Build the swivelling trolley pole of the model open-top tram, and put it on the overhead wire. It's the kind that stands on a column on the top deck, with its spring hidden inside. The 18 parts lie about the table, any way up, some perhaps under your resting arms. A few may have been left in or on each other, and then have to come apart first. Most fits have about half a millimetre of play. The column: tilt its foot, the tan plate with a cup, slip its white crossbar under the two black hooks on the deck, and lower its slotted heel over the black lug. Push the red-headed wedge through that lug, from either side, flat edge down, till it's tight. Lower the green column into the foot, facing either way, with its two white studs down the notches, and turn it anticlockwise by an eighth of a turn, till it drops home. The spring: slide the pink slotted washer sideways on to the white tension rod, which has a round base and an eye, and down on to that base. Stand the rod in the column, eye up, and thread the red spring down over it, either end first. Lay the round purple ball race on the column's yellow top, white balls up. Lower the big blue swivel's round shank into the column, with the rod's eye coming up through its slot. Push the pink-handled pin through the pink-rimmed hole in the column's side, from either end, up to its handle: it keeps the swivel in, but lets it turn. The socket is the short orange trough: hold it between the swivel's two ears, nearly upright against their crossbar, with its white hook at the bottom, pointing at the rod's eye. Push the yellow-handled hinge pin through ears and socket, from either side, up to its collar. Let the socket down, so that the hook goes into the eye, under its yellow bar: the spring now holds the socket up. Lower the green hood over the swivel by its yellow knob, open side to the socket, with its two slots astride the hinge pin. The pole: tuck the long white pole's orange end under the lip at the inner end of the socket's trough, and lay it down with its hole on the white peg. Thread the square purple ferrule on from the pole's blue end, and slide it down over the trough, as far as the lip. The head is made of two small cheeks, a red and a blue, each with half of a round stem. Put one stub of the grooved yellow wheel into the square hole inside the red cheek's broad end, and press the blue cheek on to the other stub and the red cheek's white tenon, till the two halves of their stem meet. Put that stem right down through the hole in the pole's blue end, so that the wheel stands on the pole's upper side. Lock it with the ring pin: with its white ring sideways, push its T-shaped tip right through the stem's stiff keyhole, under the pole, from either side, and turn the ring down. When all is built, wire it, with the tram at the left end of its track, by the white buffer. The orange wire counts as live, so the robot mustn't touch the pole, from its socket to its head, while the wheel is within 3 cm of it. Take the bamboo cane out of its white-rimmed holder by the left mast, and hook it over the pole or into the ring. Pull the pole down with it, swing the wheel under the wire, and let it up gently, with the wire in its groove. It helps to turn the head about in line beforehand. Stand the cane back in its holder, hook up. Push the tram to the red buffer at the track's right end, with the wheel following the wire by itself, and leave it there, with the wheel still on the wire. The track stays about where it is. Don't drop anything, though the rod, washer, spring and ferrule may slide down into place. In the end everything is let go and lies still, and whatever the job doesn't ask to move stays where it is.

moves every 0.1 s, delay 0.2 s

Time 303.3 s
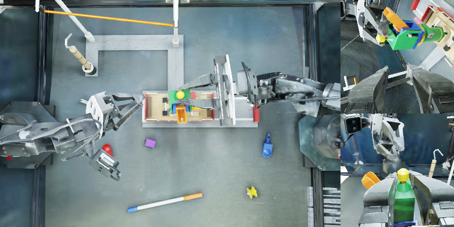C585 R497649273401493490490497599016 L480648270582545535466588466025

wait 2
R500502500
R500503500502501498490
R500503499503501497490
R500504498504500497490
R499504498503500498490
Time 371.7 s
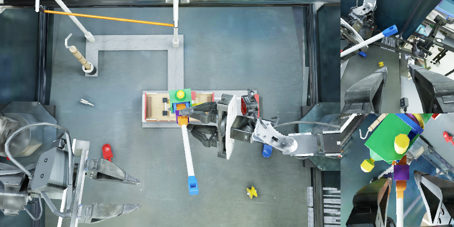C585 R500655261412540526509568427032 L483617226594531487503456410030

R524488491 L482558504528509520505
R531483481505488504500 L479565504530512523506
R536480473510477508500 L477566504529513525500
R539477462515468509500 L475564505528515526500
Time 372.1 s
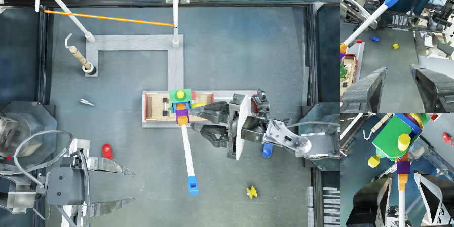C585 R506652260412539526509569428032 L478632227585551491499483401034

R541478458518466509500 L474563505527517526500
R543479453521465507500 L472561505525519527505
R544481450521465506500 L471558506524520527505
R549484451526465504500 L469556506522521527506
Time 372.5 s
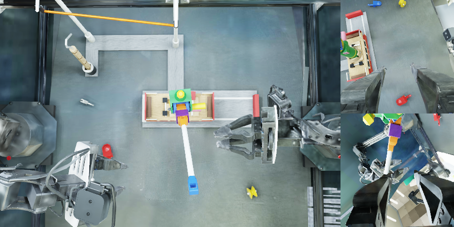C585 R519643247404526498523581447032 L470653229565576498479515403038

R552486452527466503500 L469555506521522528500
R555486457526469502500 L468553506518523529500
R556483461526471502500 L468551507517523529500
R558482468524473501500 L468550509515523529500
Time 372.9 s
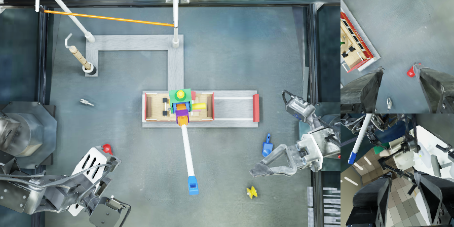C585 R536637231410527466534593485032 L460672230537592507446528420044

R560482471523474501500 L469548508513524529500
R556484477519478500500 L474547509511526529500
R551486481516481500500 L477547511510527529500
R531490488509488499500 L484541511506518520500
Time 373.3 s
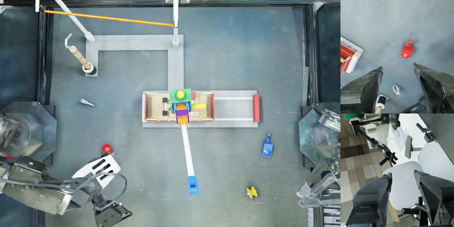C585 R557632220423539449532592523032 L451688233508598517417516447044

R514493493503494500500 L488534510503508511500
R503495496 L493520507501502504500
R500495497 L495509506
R499496497 L496503505
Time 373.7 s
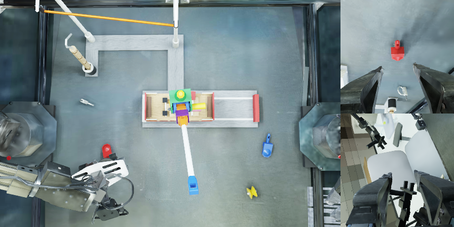C585 R567630217430546445529588537032 L446701235493597524406501467044

R499496497 L497502505
R499497497 L496502505
R499498498 L496501504
R499499498 L497500504
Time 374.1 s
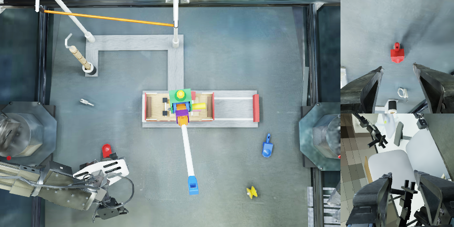C585 R567629217431545444528589536032 L446703235492597524405500467044

L498500502
hold
hold
hold
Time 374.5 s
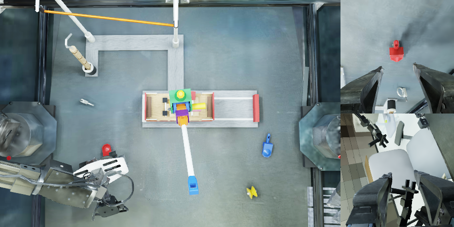C585 R567629216431545443528589536032 L445703236491597524406500467044

hold
L500504501
L500509502501501501500
L500512503502501501500
L501513504
L500510503
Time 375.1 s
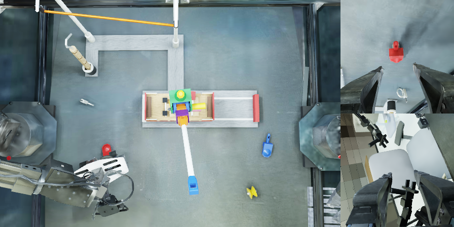C585 R567629216431545443528589536032 L445704236491596525406499467044

L500508502
L500508502
L500508502
L499509503
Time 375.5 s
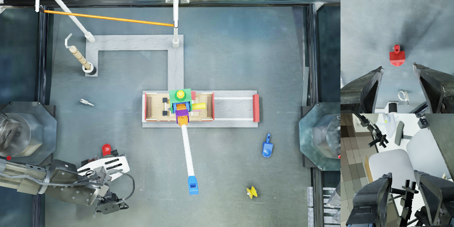C585 R567629216431545443528589536032 L445707237490596526405499468044

L499509503
L500508502
L500505501
L500503501
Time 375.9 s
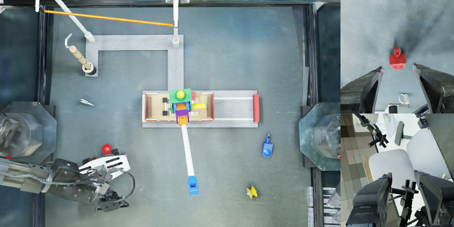C585 R567629216431545443528589536032 L445710238491596526405499469044

L499502501
hold
hold
hold
hold
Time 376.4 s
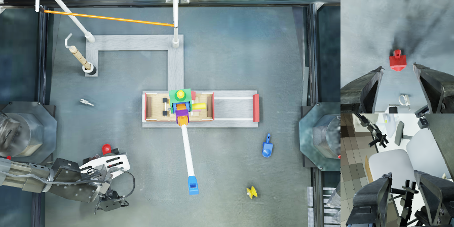C585 R567629216431545443528589536032 L445711238491596526405499469044

hold
hold
hold
L500501500500500500460
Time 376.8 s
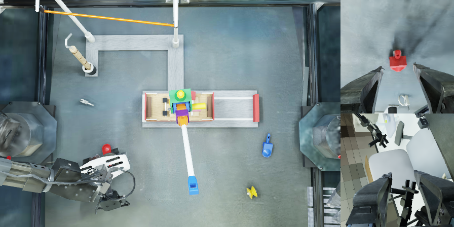C585 R567629216431545443528589536032 L445711238490596526405499468044

L500500501501501500460
L501500500501500500469
L500500500500500500475
L500500499500501500475
